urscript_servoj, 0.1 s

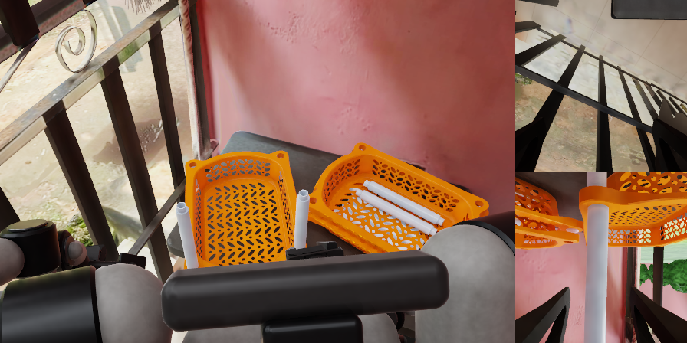R joints -55 54 -108 -120 -117 26 -61, 375 -87 175, 86 7 -51, -10 99 -3, 50. L joints -70 94 -89 -132 -3 28 -55, 267 302 224, -1 0 -100, -100 -1 1, 88. Camera -153 41 948, 70 -5 -72, -8 -100 -1
servoj([-0.9671, 0.9417, -1.8840, -2.0900, -2.0504, 0.4466, -1.0606]) # right
rq_move(113) # right
servoj([-1.2177, 1.6339, -1.5490, -2.2977, -0.0459, 0.4850, -0.9578]) # left
rq_move(5) # left

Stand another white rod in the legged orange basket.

halt
